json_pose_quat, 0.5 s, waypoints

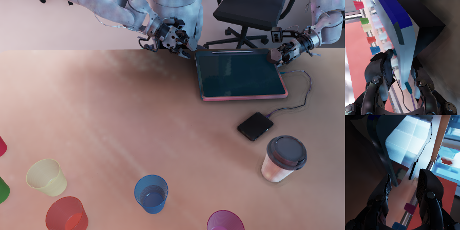R 230 72 81, 26 84 -48, 9 48 87, 42. L 227 387 24, 30 -85 -43, -12 42 -90, 26. Camera 966 4 597, -64 -1 -77, 0 100 -1
{"right": {"position": [0.230, 0.072, 0.081], "rotation": [0.090, 0.105, 0.854, 0.501], "gripper": 0.042}, "left": {"position": [0.227, 0.387, 0.024], "rotation": [0.097, -0.134, 0.836, -0.524], "gripper": 0.026}}

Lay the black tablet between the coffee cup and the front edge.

{"right": {"position": [0.231, 0.069, 0.084], "rotation": [0.090, 0.107, 0.856, 0.498]}, "left": {"position": [0.227, 0.387, 0.027], "rotation": [0.092, -0.137, 0.836, -0.523], "gripper": 0.042}}
